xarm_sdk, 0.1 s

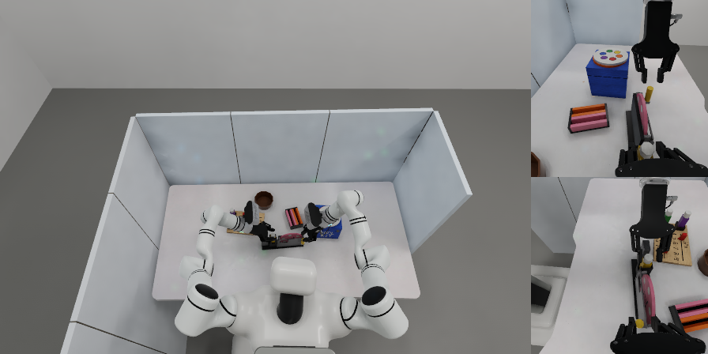R 372 -91 136, -4 44 -90, 99 10 0, 28. L 392 47 105, 8 -72 -69, -99 -10 0, 37. Camera -181 45 1381, 57 3 -82, 2 -100 -2
right.set_servo_cartesian([371.8, -91.3, 135.7, -180.0, -26.0, 95.7])
right.set_gripper_position(390)
left.set_servo_cartesian([392.2, 47.5, 104.6, -179.9, -46.2, -84.1])
left.set_gripper_position(514)

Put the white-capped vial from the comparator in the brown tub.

right.set_servo_cartesian([371.9, -91.3, 135.8, -179.9, -26.0, 95.8])
right.set_gripper_position(382)
left.set_servo_cartesian([391.1, 46.7, 97.3, -180.0, -46.0, -84.3])
left.set_gripper_position(512)
